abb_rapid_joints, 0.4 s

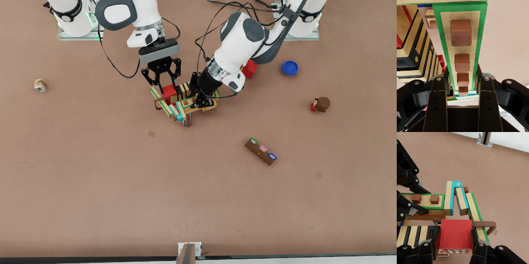R joints 21 6 25 -132 -70 160 86, 439 -72 211, 59 22 -78, 36 -93 1, 45. L joints -36 19 -10 -118 -30 162 -128, 480 13 185, 18 -46 -87, 94 33 2, 32. Camera 885 16 1050, -32 2 -95, 1 100 2
T_ROB_R: MoveAbsJ [21.1,5.9,25.0,-131.6,-70.2,160.2,86.2], vmax, fine, tool0;
T_ROB_R: g_MoveTo 44.7;
T_ROB_L: MoveAbsJ [-36.3,19.3,-9.8,-117.8,-29.8,162.5,-128.4], vmax, fine, tool0;
T_ROB_L: g_MoveTo 32.4;

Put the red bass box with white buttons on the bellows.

T_ROB_R: MoveAbsJ [20.3,6.8,24.2,-130.2,-70.9,162.6,84.2], vmax, fine, tool0;
T_ROB_R: g_MoveTo 3.8;
T_ROB_L: MoveAbsJ [-36.5,19.1,-10.7,-118.0,-30.4,161.3,-128.3], vmax, fine, tool0;
T_ROB_L: g_MoveTo 0.0;
